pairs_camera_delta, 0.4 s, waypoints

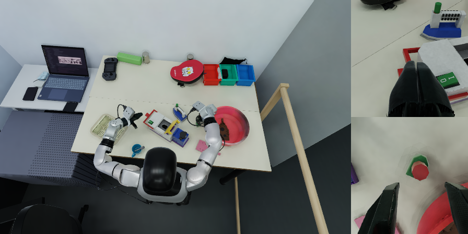R 151 13 1101, -18 27 94, 76 -57 31, 43. L -202 -16 1066, 70 -39 60, 66 67 -34, 0. Camera 1083, 2 -47 -88

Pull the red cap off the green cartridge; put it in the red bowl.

R: position x=-5 y=+11 z=+33 rotation rx=+0.3 ry=+0.0 rz=+0.0 grip=+1 | L: position x=+0 y=+0 z=+0 rotation rx=+0.1 ry=+0.1 rz=+0.0
